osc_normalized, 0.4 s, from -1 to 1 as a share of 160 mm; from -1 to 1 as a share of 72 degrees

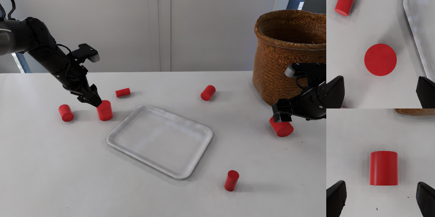R 426 -334 89, 50 5 -87, 9 -100 0, 77. L 500 204 95, 27 -30 -92, -75 -67 0, 79. Camera -3 -26 472, 77 4 -64, 3 -100 -2

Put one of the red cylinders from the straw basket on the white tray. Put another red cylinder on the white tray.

[0.093, -0.005, -0.211, 0.000, 0.002, 0.001, -0.56, 0.063, -0.050, -0.209, 0.000, 0.000, 0.000, -0.58]
